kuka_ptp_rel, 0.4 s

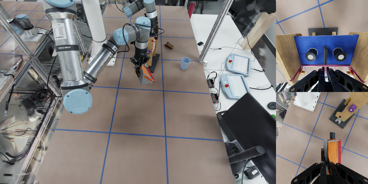R joints 61 -83 135 -121 129 -78, 387 -447 317, -5 -2 -100, 93 37 -5, 7. L joints -34 -151 -93 -80 -100 -233, 511 -57 284, 29 -13 -95, 28 96 -4, 9. Camera 414 -1141 1008, -3 58 -82, 100 6 0

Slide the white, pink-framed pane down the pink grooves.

R: GRIP(0.0)
L: GRIP(0.0)
